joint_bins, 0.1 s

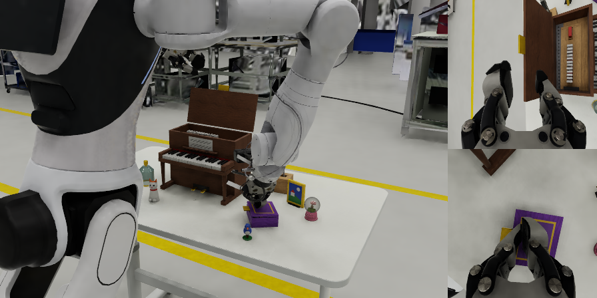R joints 12 -48 -77 -105 2 13 -18, 322 -228 53, 38 41 -82, 73 -68 0, 0. L joints 9 -37 -16 -101 47 -38 -23, 497 79 384, 37 -70 -61, -86 -1 -51, 33. Camera -658 -730 565, 81 50 -31, 52 -85 0

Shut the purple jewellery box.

128 128 128 128 128 128 128 0 128 128 128 128 128 128 128 70
